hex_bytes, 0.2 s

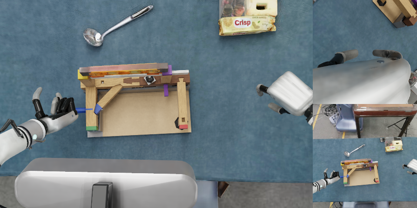R 312 923 155, -28 96 -2, -66 -18 72, 32, tips 3 97 119, -9 126 147, -17 78 93, -35 75 87, -51 83 81. L -303 919 173, -41 38 83, 53 84 -12, 54, tips 0 84 129, 19 130 152, 18 81 75, 34 84 74, 51 87 68. Camera 1136, 0 99 15, 100 0 0

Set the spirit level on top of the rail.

800800800800800800A798008008008008008008008008008008008008008008006DB75C88778972D725689800800800800800800800800800800800800800800800
